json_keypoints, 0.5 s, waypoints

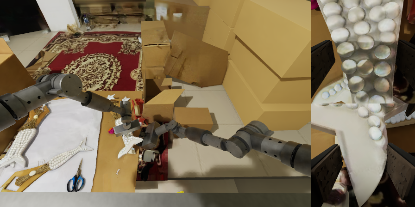R 558 95 95, 10 62 -77, 98 -18 -1, 46. L 620 182 98, 34 15 -93, 40 -92 0, 65. Base. Camera 83 1 955, 69 -1 -73, 0 -100 1
{"right": {"points": [545.8, 19.8, 188.4, 526.1, 100.5, 95.8, 590.7, 88.8, 95.1]}, "left": {"points": [580.3, 164.5, 209.5, 637.4, 143.3, 97.8, 603.5, 220.7, 97.7]}, "base": [0.0, 0.0, 0.000]}

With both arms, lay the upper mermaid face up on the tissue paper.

{"right": {"points": [545.9, 19.9, 188.5, 548.5, 96.4, 95.6, 568.2, 92.9, 95.4]}, "left": {"points": [580.3, 164.5, 209.5, 629.2, 162.2, 97.8, 611.8, 201.9, 97.7]}, "base": [7.1, 18.6, 0.047]}
